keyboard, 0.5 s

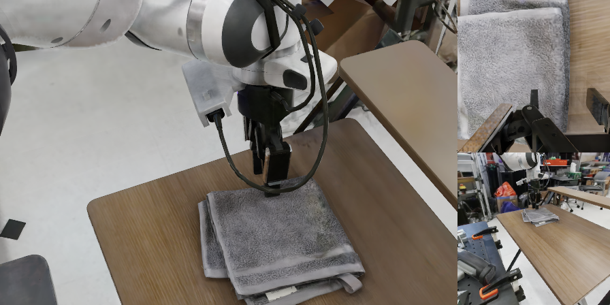R 53 702 615, 3 97 -23, -22 23 95, 56. Camera 734, 0 72 69, 100 0 0

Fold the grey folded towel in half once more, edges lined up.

> f2 x48
